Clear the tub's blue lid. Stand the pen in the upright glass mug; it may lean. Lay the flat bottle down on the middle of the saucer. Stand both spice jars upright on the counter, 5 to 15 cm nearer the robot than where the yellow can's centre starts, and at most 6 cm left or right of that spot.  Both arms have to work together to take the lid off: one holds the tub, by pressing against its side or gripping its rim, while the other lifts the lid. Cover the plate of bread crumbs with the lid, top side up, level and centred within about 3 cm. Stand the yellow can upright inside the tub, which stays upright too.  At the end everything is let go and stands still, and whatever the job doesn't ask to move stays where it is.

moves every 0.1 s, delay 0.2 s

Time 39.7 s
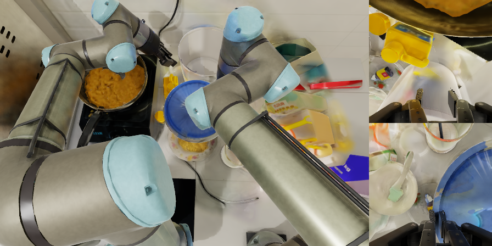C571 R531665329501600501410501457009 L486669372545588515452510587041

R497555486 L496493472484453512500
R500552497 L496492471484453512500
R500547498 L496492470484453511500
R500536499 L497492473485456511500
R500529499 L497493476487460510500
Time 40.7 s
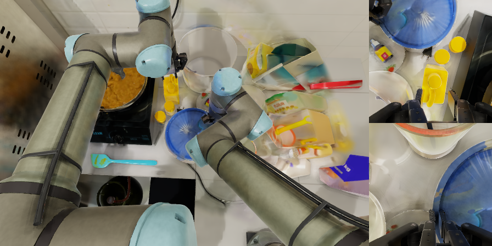C571 R528699319502600501410502457009 L484664351501600500402501478041

R501501499500500500510
hold
hold
hold
hold
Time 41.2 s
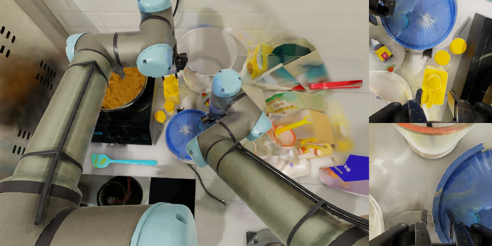C571 R528700319502600501410502457029 L484664351501600500403501478041

R500492500 L499506499
R500484500 L499513498
R500462500 L500529498
R500446501 L499542498
R501429501 L500542498
R502426500 L499534498
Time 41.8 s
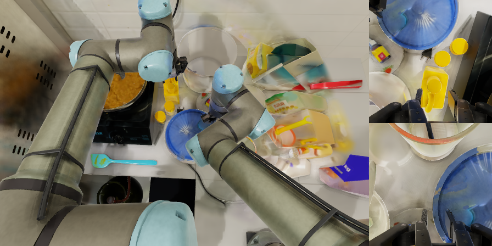C571 R528692319502600501410502457029 L484670350501600500403501478041

R512425496 L500523499
R520427493 L500519500
R533437488 L500510501500499501460
R537445486 L500505500500499501460
R533465488 L500501500500500500461
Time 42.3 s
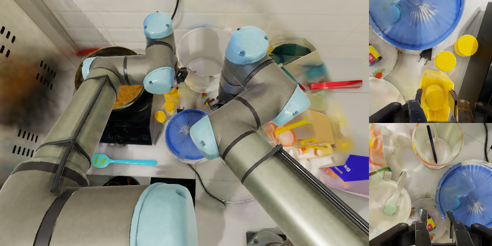C571 R533659317502600501410502457029 L484683349501600500403501477040

R523476492 L502501499500501500471
R510491497 L502501499499501500471
R504495499 L501501499499500500471
hold
hold
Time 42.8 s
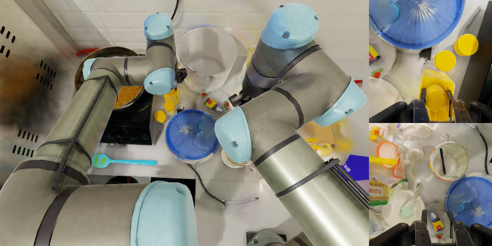C571 R544646314502600501410502457029 L484683349500600500403500477030

hold
L501493500
L501484500
L500461500
L500442501
L500426501
